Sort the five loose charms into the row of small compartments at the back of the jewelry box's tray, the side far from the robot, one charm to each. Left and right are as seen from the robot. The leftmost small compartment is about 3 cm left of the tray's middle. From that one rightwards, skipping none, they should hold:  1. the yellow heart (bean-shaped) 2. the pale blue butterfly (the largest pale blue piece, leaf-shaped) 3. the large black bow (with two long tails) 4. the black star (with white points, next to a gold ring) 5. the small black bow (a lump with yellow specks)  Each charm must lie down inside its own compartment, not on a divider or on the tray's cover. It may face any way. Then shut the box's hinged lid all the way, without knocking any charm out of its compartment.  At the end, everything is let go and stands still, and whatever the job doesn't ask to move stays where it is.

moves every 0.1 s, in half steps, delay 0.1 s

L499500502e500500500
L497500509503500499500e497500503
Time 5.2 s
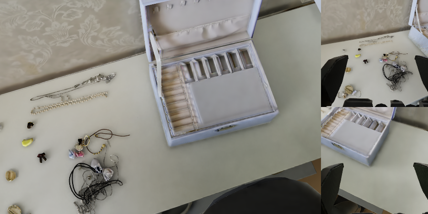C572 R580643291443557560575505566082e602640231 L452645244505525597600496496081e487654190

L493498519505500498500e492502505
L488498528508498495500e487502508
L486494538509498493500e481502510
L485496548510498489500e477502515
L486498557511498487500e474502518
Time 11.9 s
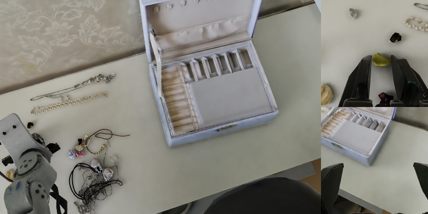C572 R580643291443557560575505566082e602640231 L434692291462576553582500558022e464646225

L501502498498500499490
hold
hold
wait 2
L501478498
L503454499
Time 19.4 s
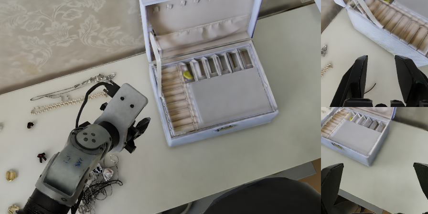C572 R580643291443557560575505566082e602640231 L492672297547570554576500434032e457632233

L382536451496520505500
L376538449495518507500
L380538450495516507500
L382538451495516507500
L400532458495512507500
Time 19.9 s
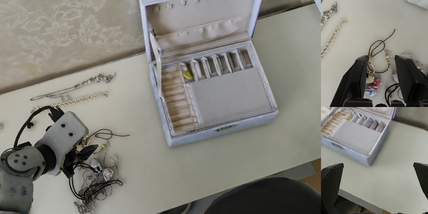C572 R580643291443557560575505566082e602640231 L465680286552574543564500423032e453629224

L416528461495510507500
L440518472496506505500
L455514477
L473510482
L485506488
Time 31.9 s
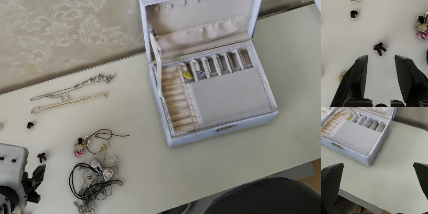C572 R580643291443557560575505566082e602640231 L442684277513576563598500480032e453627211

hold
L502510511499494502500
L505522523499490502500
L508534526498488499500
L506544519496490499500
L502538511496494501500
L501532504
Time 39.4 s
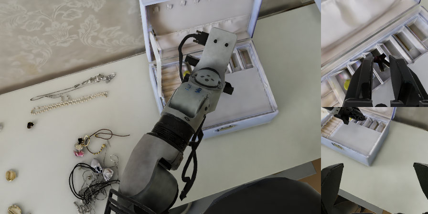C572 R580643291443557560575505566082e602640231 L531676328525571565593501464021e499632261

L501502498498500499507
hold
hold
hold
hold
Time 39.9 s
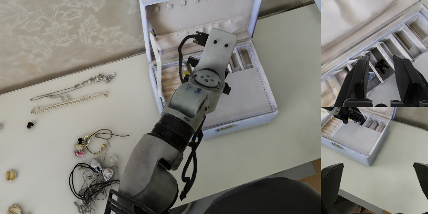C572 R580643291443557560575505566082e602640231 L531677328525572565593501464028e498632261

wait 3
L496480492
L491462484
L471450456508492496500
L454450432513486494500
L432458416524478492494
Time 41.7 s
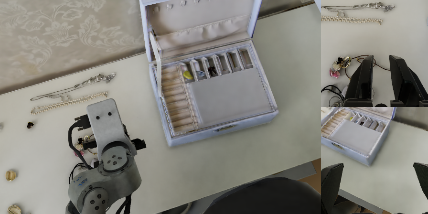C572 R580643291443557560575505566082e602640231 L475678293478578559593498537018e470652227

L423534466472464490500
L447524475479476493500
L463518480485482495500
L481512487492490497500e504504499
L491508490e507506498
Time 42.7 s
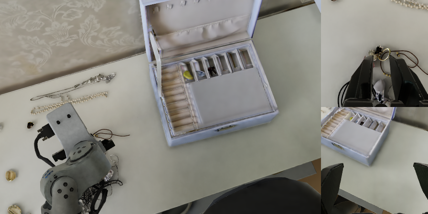C572 R580643291443557560575505566082e602640231 L464683288473586542584500554018e469650228

hold
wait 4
L493508512500498500500
L485514524500494500500
L480524531498490499500
L484530533498488499500
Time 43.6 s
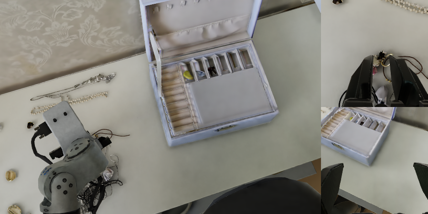C572 R580643291443557560575505566082e602640231 L461685291471586541582501557018e469650230

L490532522498492499500
L494532511
L499528504
L501524503
L504516501
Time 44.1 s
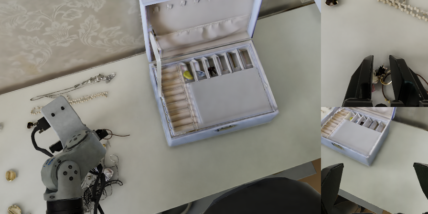C572 R580643291443557560575505566082e602640231 L459691293469586540580501560018e470650232

L504508501
L507504498
L508502496
L510500495
L511498498
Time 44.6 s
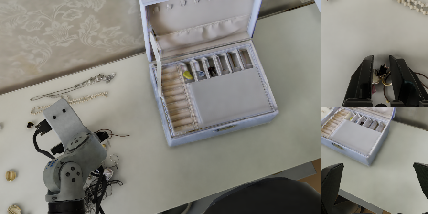C572 R580643291443557560575505566082e602640231 L459692293469586540580501560018e470650232

L511498498
L511498498
L509498499
L508498503
L508498503
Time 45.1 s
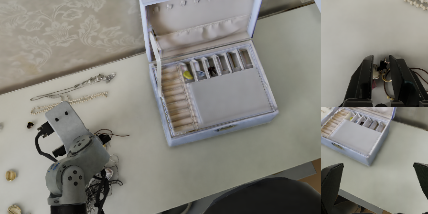C572 R580643291443557560575505566082e602640231 L460691292469586540580502559018e471651231

L506498502
L507498505
L504500501
hold
hold
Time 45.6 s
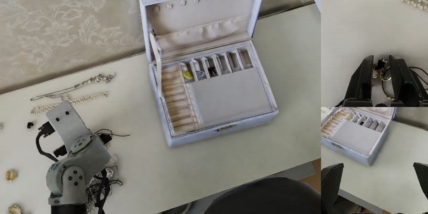C572 R580643291443557560575505566082e602640231 L461691292470586540580501559018e471651231

hold
L499500502500500500495
L500500500500500500495
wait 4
L500500500500500500495
L500500500500500500495
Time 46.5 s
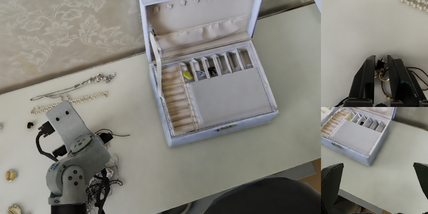C572 R580643291443557560575505566082e602640231 L461691292469586540580501559011e471651231

hold
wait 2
L500500500500500500495
L500500500500500500495
hold
hold
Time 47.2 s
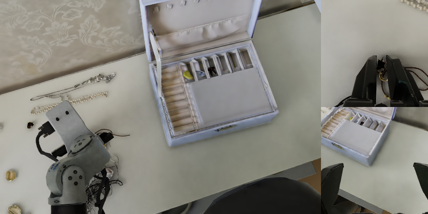C572 R580643291443557560575505566082e602640231 L461691292469586540580501559010e471651231

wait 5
L502478501
L502456501
L521434507506506502490
L536426511509512503490
L570436517523532506490
L596448524533550508490
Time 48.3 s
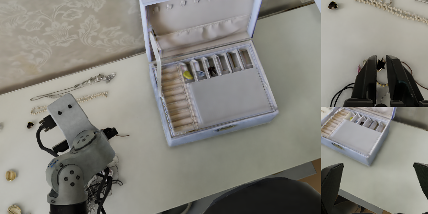C572 R580643291443557560575505566082e602640231 L465681293470584544583500556010e471651232

L621454529542562513490
L635454534545566516490
L640458537545566516490
L639464539545566516490
L636474547529554513490
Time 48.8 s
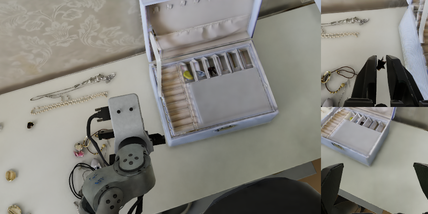C572 R580643291443557560575505566082e602640231 L492671300494564577599496512010e475653231

L637480556516540510490
L635498563498528506490
L622516567487520506490
L614524569485516507490
L603528567484514509490
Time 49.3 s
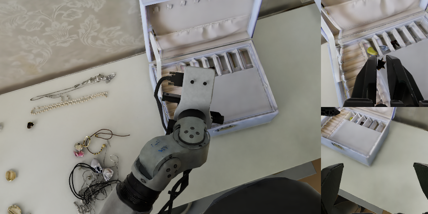C572 R580643291443557560575505566082e602640231 L526667316516558580598499481010e489648248

L574536561487510508490
L547542557489506507490
L515544546494502504490
L500542536
L491532526
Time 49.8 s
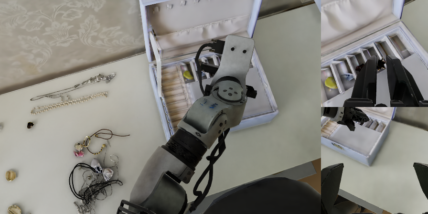C572 R580643291443557560575505566082e602640231 L537674328518565574597499476010e502637258

L496522522
L497510514
L498502506
L501496503
L503494503
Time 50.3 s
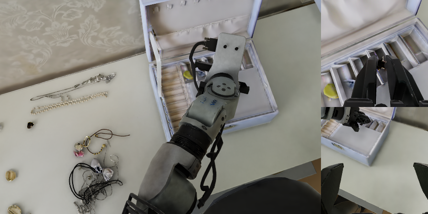C572 R580643291443557560575505566082e602640231 L536677330518565574597499477010e505635259

L504496501
L504496501
L504496501
L504496501
L502496501
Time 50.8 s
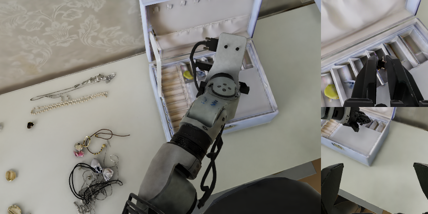C572 R580643291443557560575505566082e602640231 L537677330518564574597500476010e505635259

hold
hold
hold
hold
L497502501499498502514
L500502500500500500511
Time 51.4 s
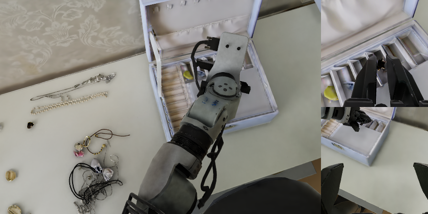C572 R580643291443557560575505566082e602640231 L537677330518564575597501476012e505635259

L498502499498500499507
hold
hold
hold
hold
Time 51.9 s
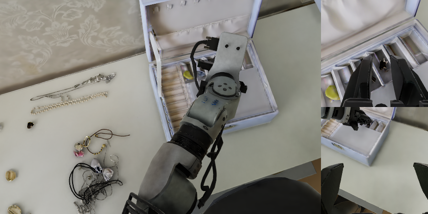C572 R580643291443557560575505566082e602640231 L536677330518564574597501476020e503636258

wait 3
L496480492
L493460483
L471448458500512500500
L453450436498524499500
L423462419500538500500
L418474409498548499500
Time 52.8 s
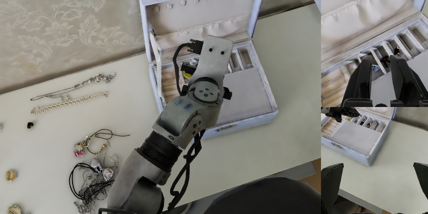C572 R580643291443557560575505566082e602640231 L525670321523565572594502467020e487639254

L410486408497550497500
L409492410495552496500
L397500425495528496500
L390506439497506497500
L381512459497478497500
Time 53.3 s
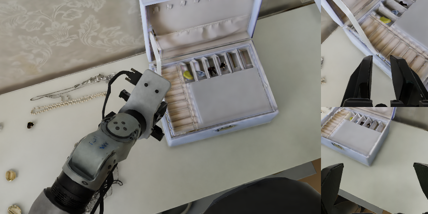C572 R580643291443557560575505566082e602640231 L499671302540570559583499444020e462636238

L365512479498458499500
L362516488498448499500
L352520491498444499500
L346522491497442501500
L342522490497440501500
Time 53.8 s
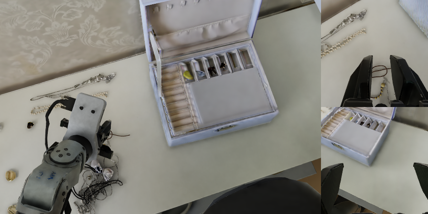C572 R580643291443557560575505566082e602640231 L469678297518573566597499475020e456635225

L347522487496444501500
L350524484495446502500
L372520484495454502500
L393516485497462503500
L423510489499474504500
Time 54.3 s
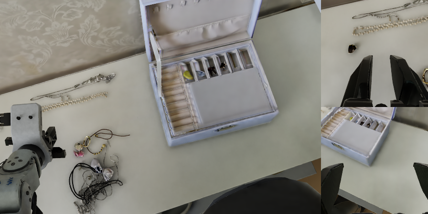C572 R580643291443557560575505566082e602640231 L443683294494577564599499510020e455634223

L442506490499480504500
L464500493499488502500
L477498494501492503500
L483498494
L487498495
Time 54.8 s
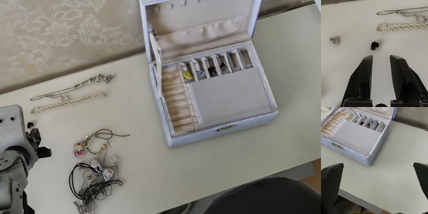C572 R580643291443557560575505566082e602640231 L438685293490577563599499517020e455634225

L486496497
L486496497
L487498495
L491498497
L494498498
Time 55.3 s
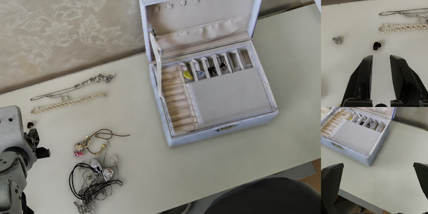C572 R580643291443557560575505566082e602640231 L437684293489576563598500518020e455634224

L496500499
hold
hold
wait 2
L497508509498498499500
L496516518498494499500
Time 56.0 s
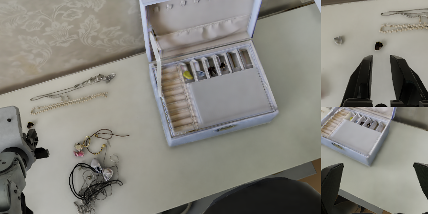C572 R580643291443557560575505566082e602640231 L436684293488576563598500519020e456635226

L494524523498492499500
L496530524498490499500
L493530521499492502500
L495532513
L497526508
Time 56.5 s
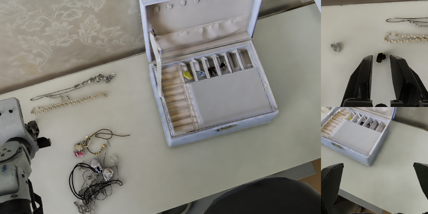C572 R580643291443557560575505566082e602640231 L434690298483576562597500526020e459637231

L502520507
L503510503
L505506504
L507502505
L506502502
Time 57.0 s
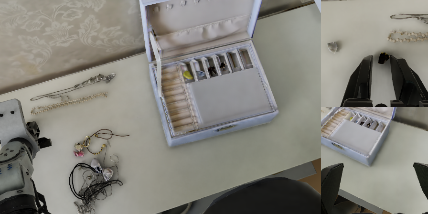C572 R580643291443557560575505566082e602640231 L433692298482576562596501527020e460638233

L508502503
L509502503
L508502503
L506502502
L504502501
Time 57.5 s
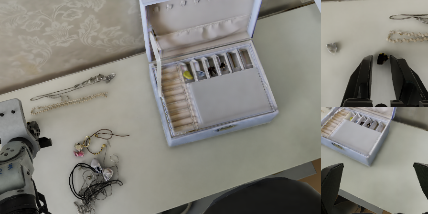C572 R580643291443557560575505566082e602640231 L434692299483576562597501525020e460638233

hold
hold
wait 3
L501504498
L501504498498500499486
L501504498498500499486
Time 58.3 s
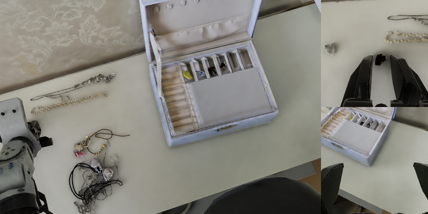C572 R580643291443557560575505566082e602640231 L435692299484576563597500525013e460638234

L499504497498500499493
L499502497500500500494
L499502497500500500494
hold
hold
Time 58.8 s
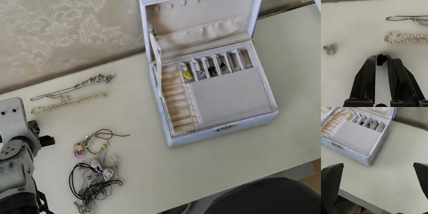C572 R580643291443557560575505566082e602640231 L434692300484576563597500524012e460637233

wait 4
L501480498
L503458499
L526432505503506499490
L551414518509514499490
L594426521512530496490
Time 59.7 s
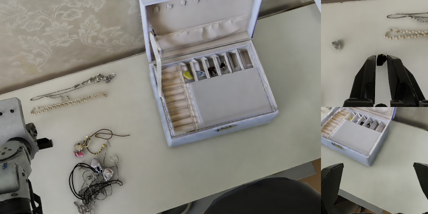C572 R580643291443557560575505566082e602640231 L437685297485578560598502522012e458636230

L623440523515544495490
L644448524517550495490
L649446524518552498490
L654448521516554497490
L658454516514554497490
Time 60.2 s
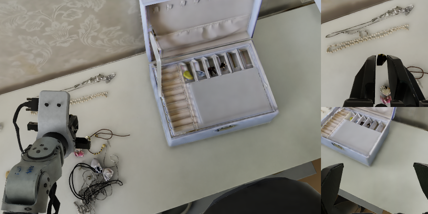C572 R580643291443557560575505566082e602640231 L466677299510574566599500486012e457636228

L658456516514554497490
L657456514514554497490
L652464521514550497490
L649470528514546497490
L642480543514524497490
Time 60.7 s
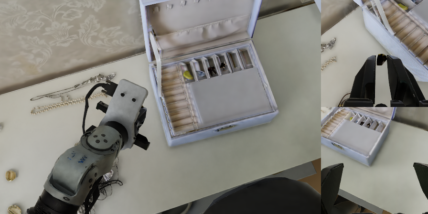C572 R580643291443557560575505566082e602640231 L501670303539568562586499448012e464638238

L634486553514504497490
L629494566513490494490
L618496574514486497490
L612498579517486495490
L606498577516486497490
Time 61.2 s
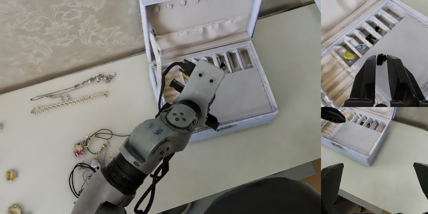C572 R580643291443557560575505566082e602640231 L533670315542562567585498448012e484642252

L580506573514488497490
L554514568511490498490
L520520556509492499490
L507518545509498499490
L498512535506500500490
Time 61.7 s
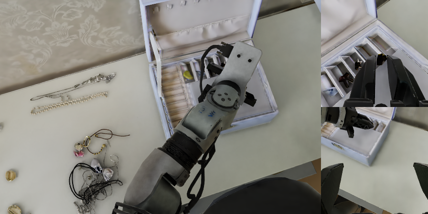C572 R580643291443557560575505566082e602640231 L543676327537558572589499454012e501638257

L501506528506502500490
L504496518506502500490
L505492510506502500490
L506486506506502500490
L509486505506502500490
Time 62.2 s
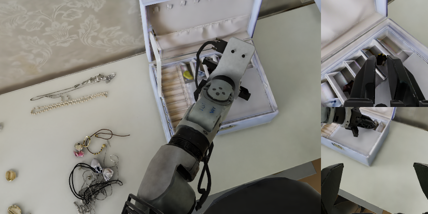C572 R580643291443557560575505566082e602640231 L543679330538558572589499454012e505636258

L509486505
L509486505
L509486505
L507488505
L506492502
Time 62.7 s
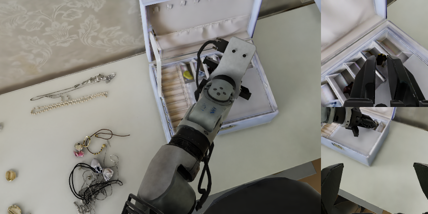C572 R580643291443557560575505566082e602640231 L544677330538556573589500454012e505635258

L504496501
L502496501
hold
hold
hold
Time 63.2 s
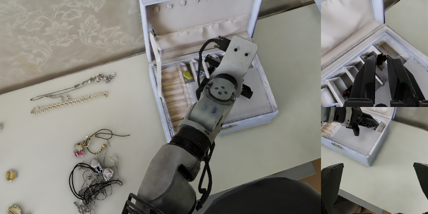C572 R580643291443557560575505566082e602640231 L544677330539556574588501453012e505635258

hold
L496502499
L494502498
L496502499
hold
L503500499498500499514
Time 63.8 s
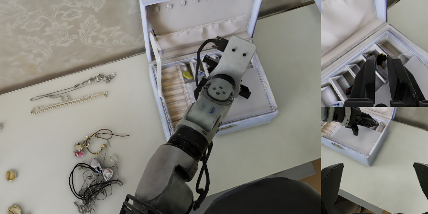C572 R580643291443557560575505566082e602640231 L543677330538556574588501453012e504636258

L503500499498500499511
L501500498498500499507
hold
hold
hold
